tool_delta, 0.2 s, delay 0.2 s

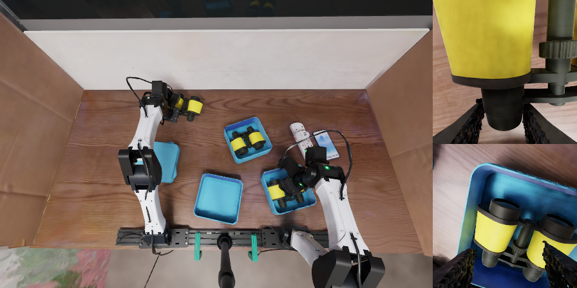R 281 782 147, -18 98 10, 83 10 55, 62. L -216 795 470, 6 93 36, 96 4 -28, 34. Camera 898, -1 93 38, 100 1 0

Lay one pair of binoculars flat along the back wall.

R485536504484490526501 L517458541506500472466
